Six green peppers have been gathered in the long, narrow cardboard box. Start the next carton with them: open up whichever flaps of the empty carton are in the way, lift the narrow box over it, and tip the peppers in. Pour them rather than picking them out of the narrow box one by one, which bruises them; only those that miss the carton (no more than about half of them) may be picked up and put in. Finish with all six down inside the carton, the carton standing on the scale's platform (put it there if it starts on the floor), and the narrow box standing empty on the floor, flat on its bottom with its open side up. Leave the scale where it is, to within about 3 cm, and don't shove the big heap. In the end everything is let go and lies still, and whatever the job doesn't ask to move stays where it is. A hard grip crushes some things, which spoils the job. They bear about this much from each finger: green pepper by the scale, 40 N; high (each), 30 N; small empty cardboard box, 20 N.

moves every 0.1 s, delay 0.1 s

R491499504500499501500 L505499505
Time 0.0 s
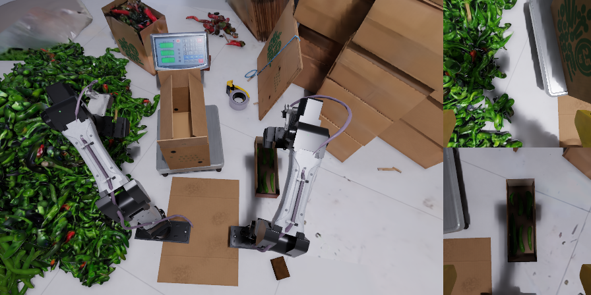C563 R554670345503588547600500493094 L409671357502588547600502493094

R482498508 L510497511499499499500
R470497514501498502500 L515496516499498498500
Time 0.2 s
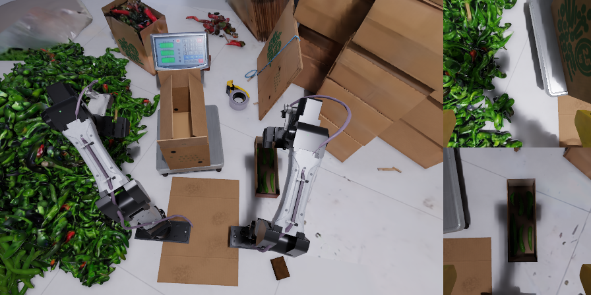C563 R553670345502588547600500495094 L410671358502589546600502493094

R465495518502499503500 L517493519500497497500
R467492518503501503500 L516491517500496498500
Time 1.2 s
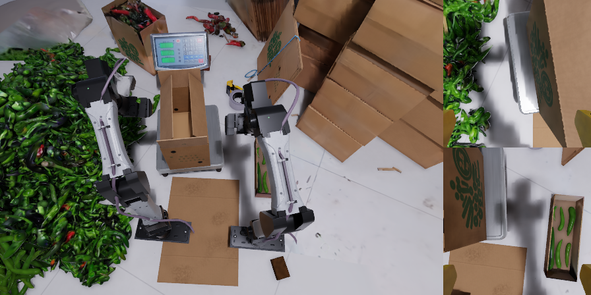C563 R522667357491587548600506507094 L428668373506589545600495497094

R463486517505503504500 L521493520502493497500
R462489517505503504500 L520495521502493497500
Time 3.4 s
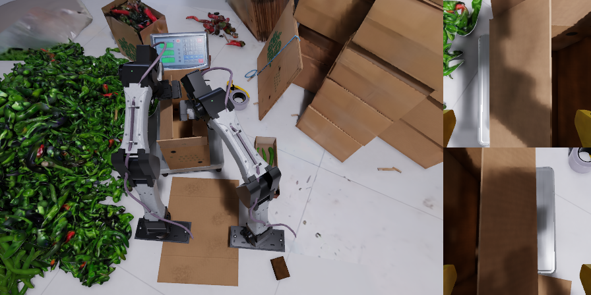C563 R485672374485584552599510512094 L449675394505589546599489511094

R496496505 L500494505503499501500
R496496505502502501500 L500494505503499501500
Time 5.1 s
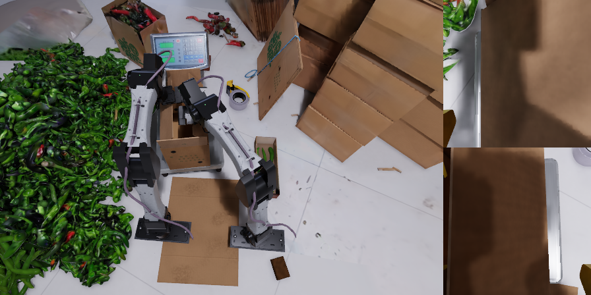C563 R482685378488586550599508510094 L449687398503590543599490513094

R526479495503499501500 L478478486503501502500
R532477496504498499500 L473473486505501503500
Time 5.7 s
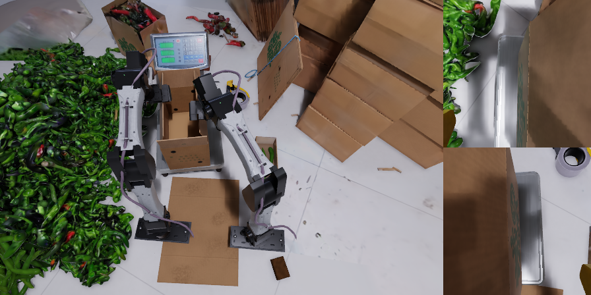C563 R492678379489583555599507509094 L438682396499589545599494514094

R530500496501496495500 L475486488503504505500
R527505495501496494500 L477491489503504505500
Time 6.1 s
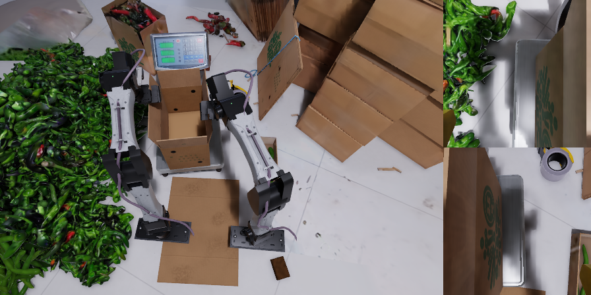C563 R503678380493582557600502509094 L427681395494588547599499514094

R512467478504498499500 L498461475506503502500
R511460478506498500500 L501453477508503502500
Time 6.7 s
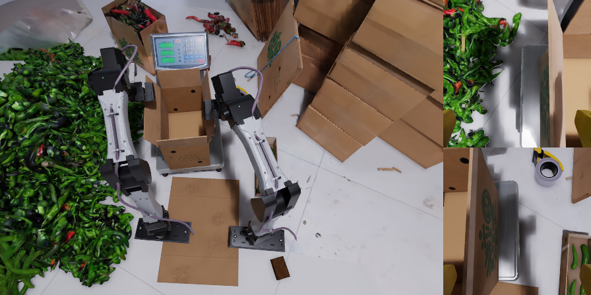C563 R506669375494579561600501509094 L425670390492585552599501513094

R504493492 L500491491
R504493493 L500491491
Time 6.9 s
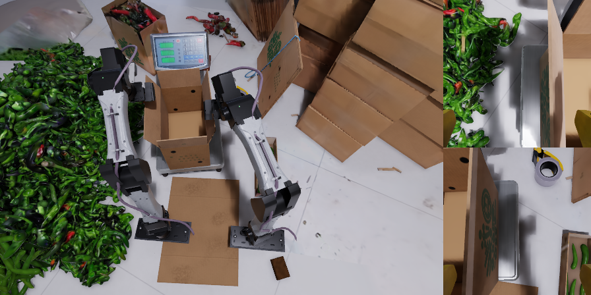C563 R506669375494579560600501509094 L425670390492585552599501513094

R504492494 L501491492
R503493495 L502493494
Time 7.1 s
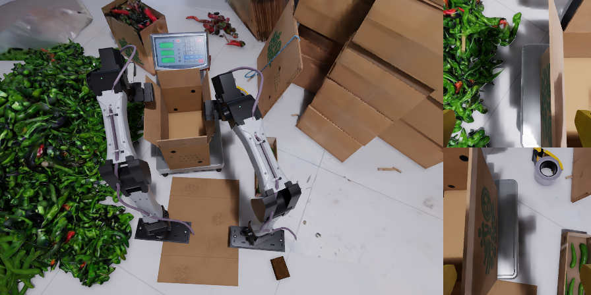C563 R507668374494579560599500510094 L425669389493585553599501512094

R502496497 L501497497
hold
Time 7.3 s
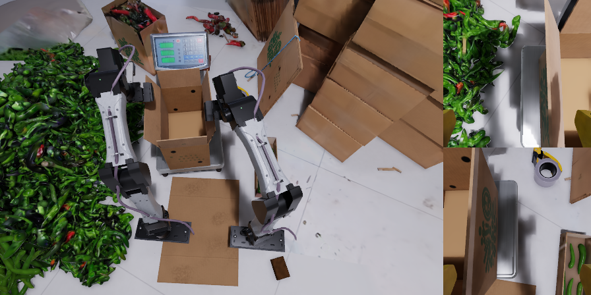C563 R507667373493579561599500511094 L425667388493584554599501512094

L500504500
L500503501
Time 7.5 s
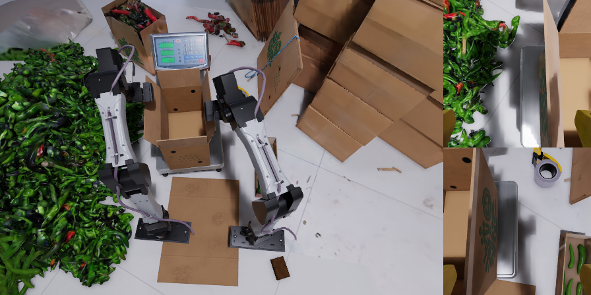C563 R507667373493579561599500511094 L425667388493584555599501511094

L500503501
L500503501
L500503501
L500503501
L500503501
L500503501
L500503501
R508510500499501500460 L496500499501499499500
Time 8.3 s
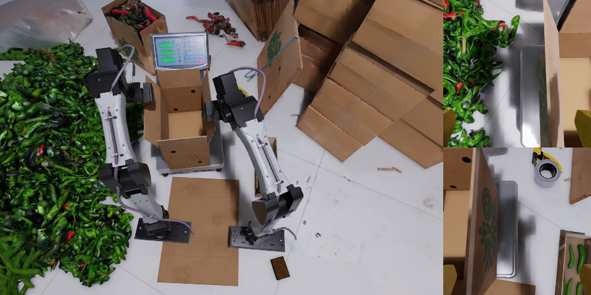C563 R507667373493579561599500511094 L425667387493584554599501511094

R516518499499502500460 L493497498503499498500
R524529498498502500460 L491495497503499498500
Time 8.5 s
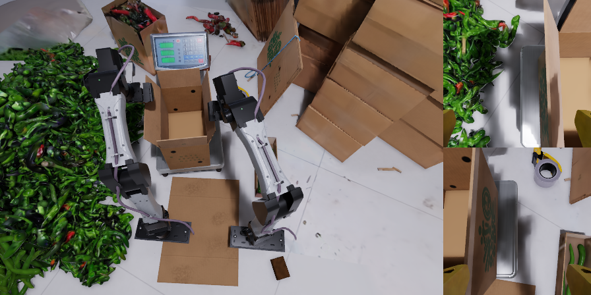C563 R508668373494579561599500511064 L425667387494584554599500512094

R527534497497502500473 L492491496504500498500
R527537495497502500484 L494488496505501499500
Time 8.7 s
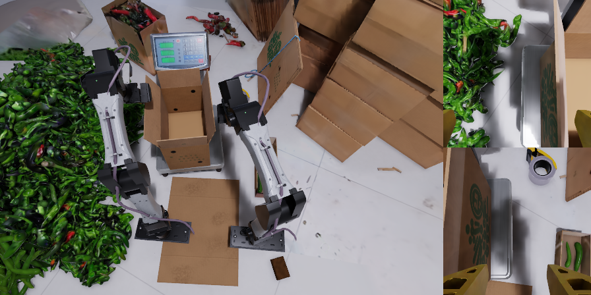C563 R512672373496579562600499508038 L423667387494584554599499513094

R516527496 L497488497505501500500
R515529495497500501500 L497486496506501500500
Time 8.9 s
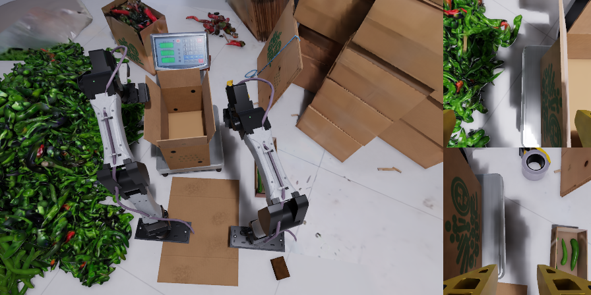C563 R516676372497579561600499506029 L422667387495584555599498513094

R516532496498500501500 L496484495507501500500
R521541494497501501500 L493484494507501499500
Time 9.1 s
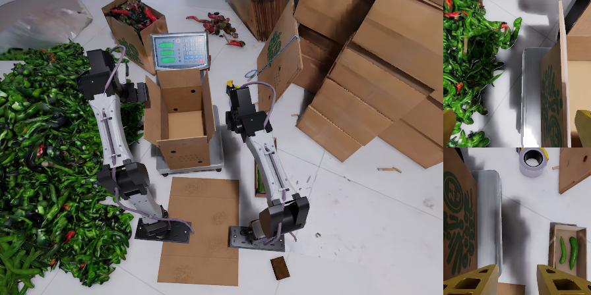C563 R519681372498579561600499505028 L421666387495582556599497513094

R515532495497500501500 L496487495505502499500
R513533494497500501500 L496487495505502499500
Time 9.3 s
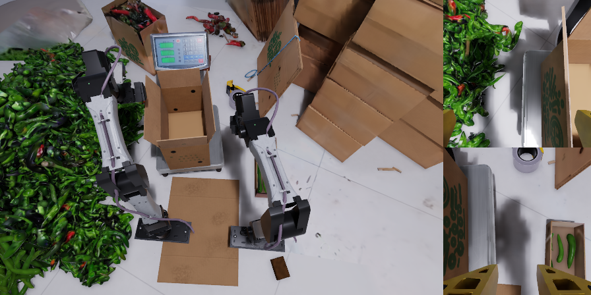C563 R523686371499580560600499503028 L419665386495581558599496514094

R512535494498500501500 L494485495507502499500
R516543492497501501500 L491482494508501499500
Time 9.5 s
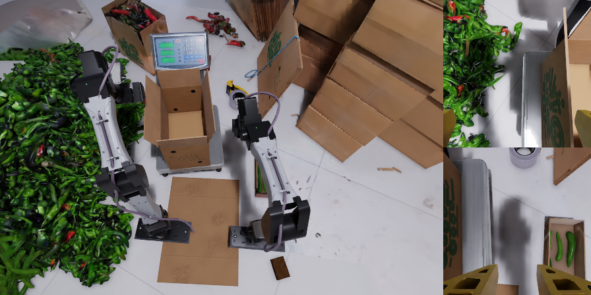C563 R525691371500580560600499502028 L418664386497581559599494514094

R512534493497501501500 L495483495507501500500
R511535492497500501500 L496483495507502500500
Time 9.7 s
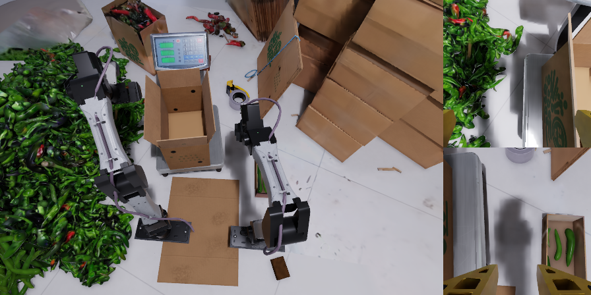C563 R528697369501581559600498501028 L416663385497579561599493514094

R511536493498500501500 L495483495508502499500
R515543491497501501500 L492481494508501499500
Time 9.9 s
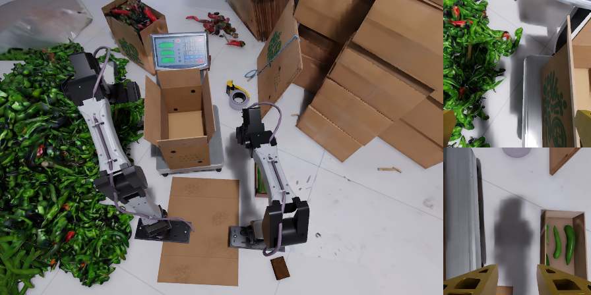C563 R529700369501581559600499500028 L416662385497578562599492514094

R511535492496501501500 L496483494507502500500
R511535490497501501500 L497484496507502500500
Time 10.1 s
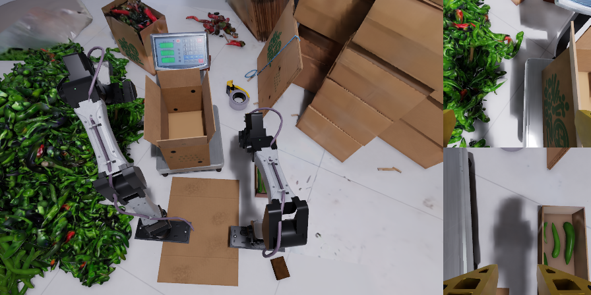C563 R532707368502581558600498499028 L413661384498577564598490515094

R512537492 L497483496507502500500
R516545488497501501500 L495482495507502500500
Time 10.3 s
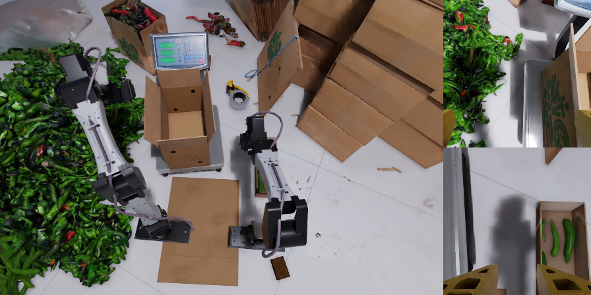C563 R534712367503581559600498498028 L412660383499576566598489514094

R511535489496500501500 L498483496506502500500
R511535489496500501500 L498482496507502501500
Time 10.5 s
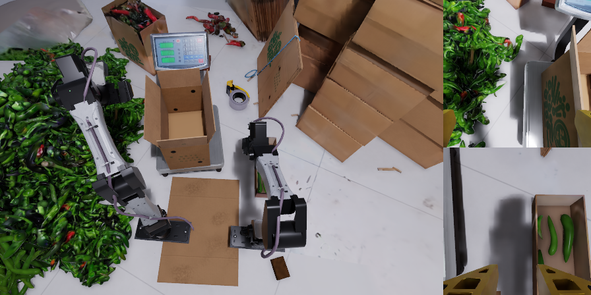C563 R537718366504581558600498496028 L411659383500575566598488514094

R513539490497501501500 L498481496507502501500
R517546486496501501500 L497480495507501501500
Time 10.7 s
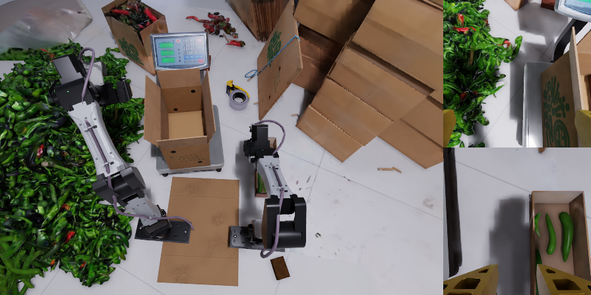C563 R539721365504581559600498495028 L410659383500574567598487514094

R512541486494500501500 L498480496507502501500
R508538488494499502500 L499480497507502502500
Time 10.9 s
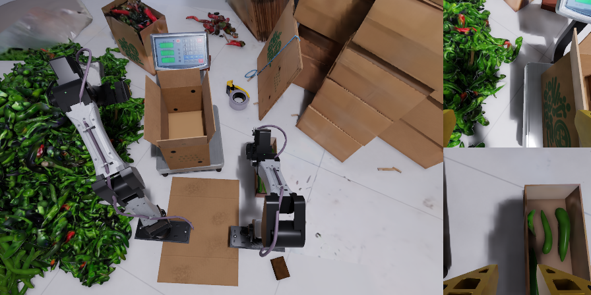C563 R542726364506581559600498493028 L409658382501573568598486514094

R504534492496499502500 L500480497507502502500
R503534491496499502500 L500482497507502502500
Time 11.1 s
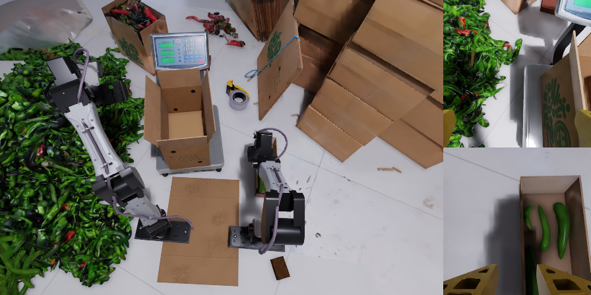C563 R543730364506581558600498493028 L408658382501573569598485514094

R502532489495499502500 L500482497507501502500
R502528490495499502500 L501482497506501502500
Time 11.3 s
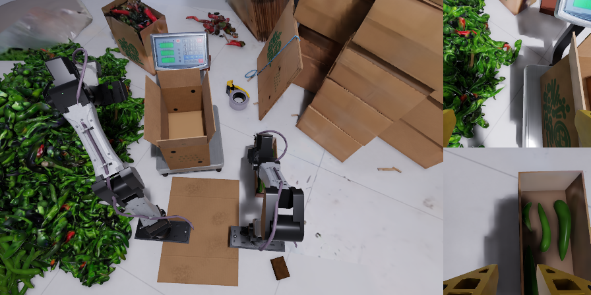C563 R544733363506581558600498493028 L408657382502572570598485513094

R502525491496500502500 L501484497505501502500
R501523491496500502500 L501485497505501502500
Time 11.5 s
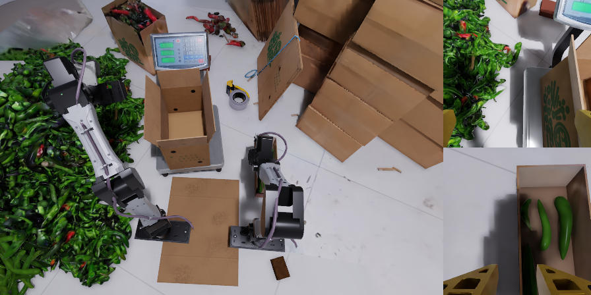C563 R545736363506581558600498493028 L408656382502571571598485513094

R501523490496499502500 L500485497505501502500
R501522491496499502500 L500485497505501502500
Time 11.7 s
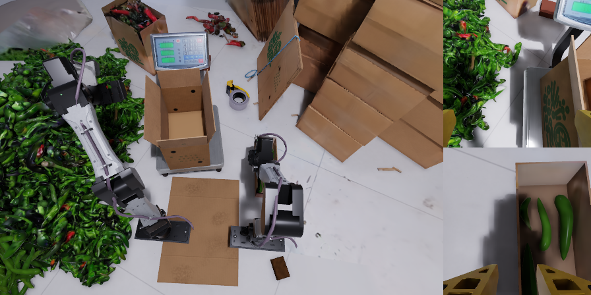C563 R545737363506581558600498493028 L407656382502571571598484513094

R502522490496499502500 L501485497505501502500
R500519491496499502500 L501485498505501502500
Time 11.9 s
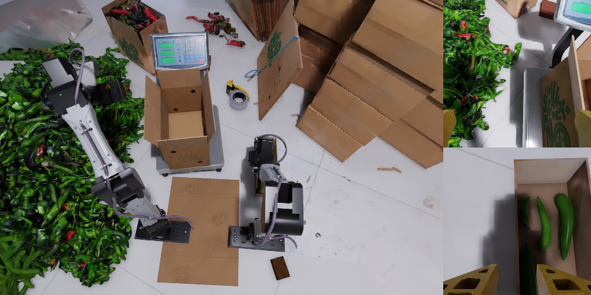C563 R545738363506581558600498492028 L407656382502571571598484513094

R499517491496499502500 L502485498505501502500
R499514492496499502500 L502485498505501502500
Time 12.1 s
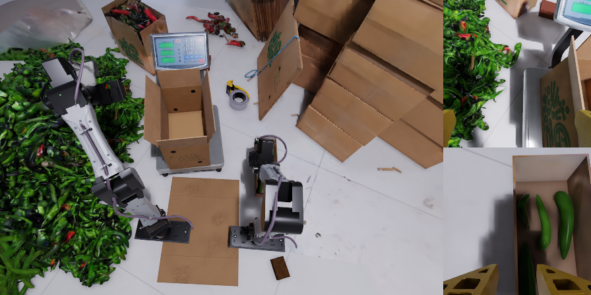C563 R546739362506582557600498492028 L407656381502570571598484513094

R499514492496499502500 L502485498504501502500
R499514492497500502500 L502487498504501502500
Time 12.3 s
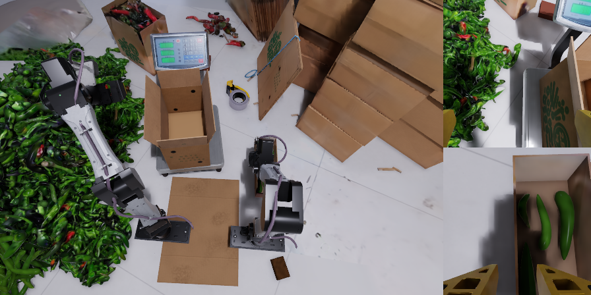C563 R546740362506582557600498493028 L407655381502570572598484513094

R499513492497500502500 L501490498503501502500
R499511493497500501500 L500496499
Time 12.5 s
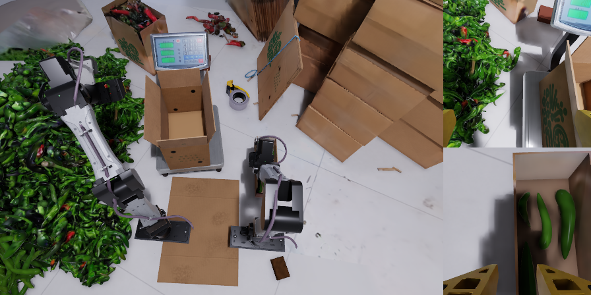C563 R546741362506582557600498493028 L407653381502568573598485512094

R499506496
R499502498
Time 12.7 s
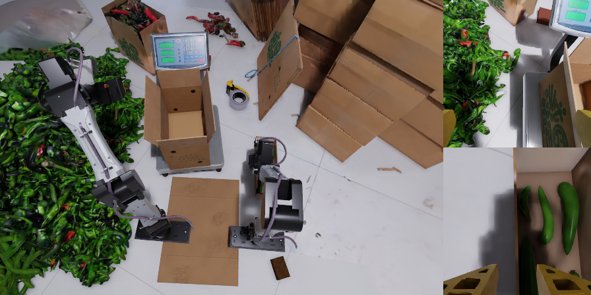C563 R545743361505583555600499493028 L408652381502567574598485512094

R500501499
hold
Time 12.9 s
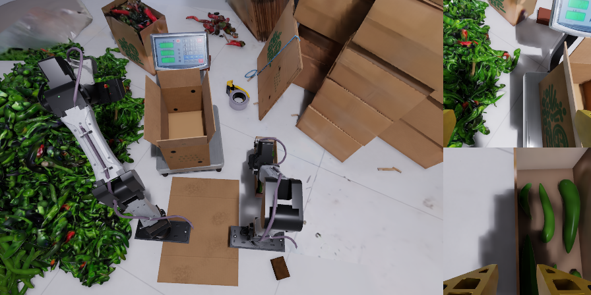C563 R545743360505583555600499493028 L408652381502567574598485512094

hold
hold
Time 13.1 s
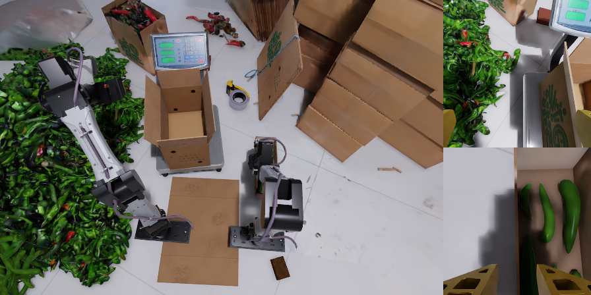C563 R545743360505583555600499493028 L408652381501567574598485511094

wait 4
R500506500
R499512500500499500500
R499518499
